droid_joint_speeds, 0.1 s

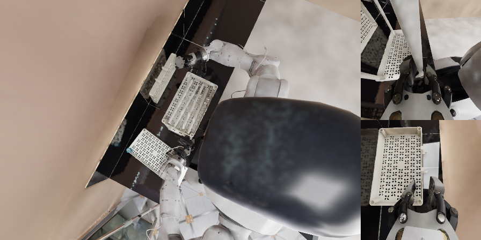R joints -100 -41 98 -66 -124 27 -67, 379 -418 167, 73 68 1, -1 -1 100, 34. L joints 49 -53 -1 -96 68 -29 13, 175 -70 97, -22 -93 -31, -98 22 3, 10. Camera 218 14 1062, 5 -15 -99, -95 -31 0

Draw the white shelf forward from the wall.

[-0.14, 0.08, 0.14, -0.05, 0.10, -0.04, -0.06, 0.71, 0.00, 0.00, 0.00, 0.00, 0.00, 0.00, 0.00, 1.00]
